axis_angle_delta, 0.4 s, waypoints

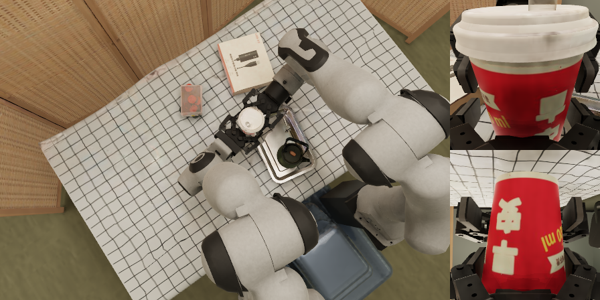R 477 -13 148, -22 94 -27, -97 -22 0, 70. L 482 -28 102, 22 -94 -24, -97 -22 0, 85. Camera 318 198 1198, 12 -9 -99, -55 -83 0

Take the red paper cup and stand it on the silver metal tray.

right position: 0.0 -3.6 -0.1; rotation: -0.25 0.12 -0.96 1.8; gripper: 7.1
left position: -1.2 5.2 0.1; rotation: -0.65 -0.14 -0.75 0.3; gripper: 8.5
